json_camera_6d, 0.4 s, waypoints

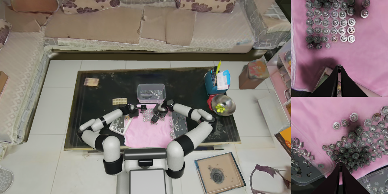R 114 138 1357, -2 48 88, -84 -48 24, 4. L -66 139 1371, 33 43 84, 11 87 -48, 4. Camera 1345, 1 -49 -87
{"right": {"position": [0.114, 0.138, 1.357], "rotation": [-0.536, 0.737, -0.412, -0.844, -0.478, 0.244], "gripper": 0.004}, "left": {"position": [-0.066, 0.139, 1.371], "rotation": [0.939, -0.248, -0.239, 0.106, 0.869, -0.483], "gripper": 0.004}}

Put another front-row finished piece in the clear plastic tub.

{"right": {"position": [0.084, -0.016, 1.402], "rotation": [-0.863, 0.447, -0.233, -0.503, -0.795, 0.339], "gripper": 0.000}, "left": {"position": [-0.146, 0.158, 1.359], "rotation": [0.939, -0.250, -0.237, 0.110, 0.870, -0.482], "gripper": 0.000}}
